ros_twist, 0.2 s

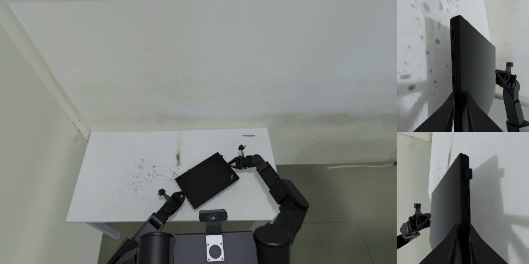R 500 -140 68, 8 90 -43, 22 -44 -87, 15. L 340 129 58, 73 -53 -43, 24 -39 89, 15. Camera -99 44 1322, 56 -1 -83, -3 -100 -1

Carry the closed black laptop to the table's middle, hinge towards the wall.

right_twist: {linear: {x: 0.009, y: 0.113, z: 0.039}, angular: {x: 0.02, y: 0.02, z: -0.35}}
right_gripper: {position: 0.000}
left_twist: {linear: {x: 0.112, y: 0.147, z: 0.027}, angular: {x: 0.04, y: 0.00, z: -0.36}}
left_gripper: {position: 0.000}
